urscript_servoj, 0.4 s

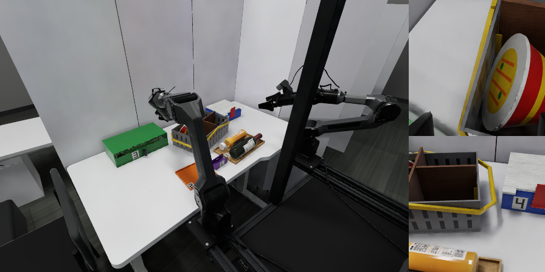R joints 20 28 -17 -7 16 8, 216 -244 248, 89 26 -37, 27 -96 -2, 99. L joints -11 117 -92 -40 46 73, 487 118 162, 37 -53 -77, -85 -52 -5, 68. Camera -306 599 662, 64 -55 -54, -65 -76 0
servoj([0.3469, 0.4896, -0.2918, -0.1214, 0.2706, 0.1367]) # right
rq_move(2) # right
servoj([-0.1841, 2.0358, -1.6113, -0.7035, 0.7942, 1.2715]) # left
rq_move(82) # left

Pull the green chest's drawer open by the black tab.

rq_move(1) # right
servoj([-0.1458, 1.8985, -1.4038, -0.5864, 0.5220, 1.0101]) # left
rq_move(84) # left
